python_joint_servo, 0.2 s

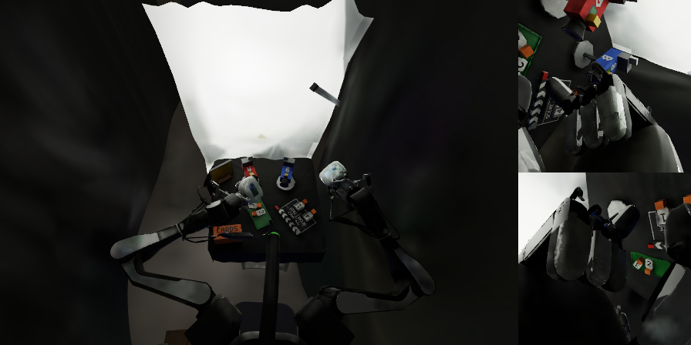R joints 24 -34 43 -23 -50 -77, 423 -272 231, 0 0 -100, -92 -40 0, 28, tips 33 97 65, 35 45 71, 21 72 4, 37 72 -9, 51 70 -22. L joints 0 -48 32 47 27 43, 399 95 188, 0 -1 -100, 62 -78 1, 20, tips 27 -96 81, 26 -49 82, 14 -73 20, 29 -74 7, 44 -78 -6. Camera -118 18 1182, 54 2 -84, 1 -100 -1
right.servo_j([0.427, -0.593, 0.743, -0.406, -0.873, -1.343])
right.gripper.move(0.028)
right.move_thumb(0.033, 0.097, 0.065)
right.move_index(0.035, 0.045, 0.071)
right.move_middle(0.021, 0.072, 0.004)
right.move_ring(0.037, 0.072, -0.009)
right.move_little(0.051, 0.070, -0.022)
left.servo_j([0.000, -0.833, 0.560, 0.822, 0.465, 0.743])
left.gripper.move(0.020)
left.move_thumb(0.027, -0.096, 0.081)
left.move_index(0.026, -0.049, 0.082)
left.move_middle(0.014, -0.073, 0.020)
left.move_ring(0.029, -0.074, 0.007)
left.move_little(0.044, -0.078, -0.006)

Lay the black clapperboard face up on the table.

finish()
